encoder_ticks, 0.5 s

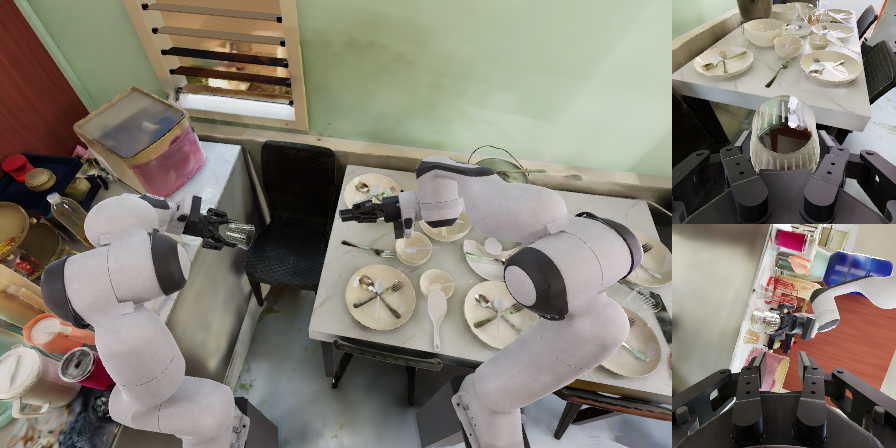R joints 17 3 0 -135 98 111 71, 470 -29 266, 6 98 -18, -27 19 94, 34. L joints -12 14 27 -125 -62 102 95, 512 323 157, 0 -83 -56, -100 0 0, 65. Camera -172 43 1152, 57 -4 -82, -9 -100 -1
2246,2078,2044,510,3166,3315,2857,34,1910,2202,2361,620,1347,3207,3127,65

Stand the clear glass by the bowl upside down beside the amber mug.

2244,2077,2044,509,3163,3313,2859,34,1906,2206,2390,661,1491,3295,3073,25
